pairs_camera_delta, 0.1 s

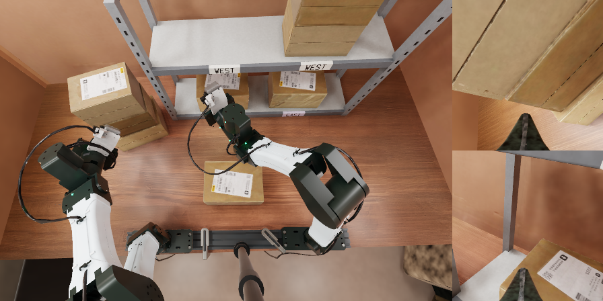R -61 -181 676, -52 -76 39, 83 -55 4, 0. L -382 -39 639, -24 -63 74, 72 39 57, 0. Camera 786, -4 -33 -94

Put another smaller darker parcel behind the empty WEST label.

R: position x=-80 y=+14 z=-10 rotation rx=-1.2 ry=-5.2 rz=-7.1 | L: position x=-43 y=-15 z=-34 rotation rx=+11.9 ry=+16.2 rz=-8.0
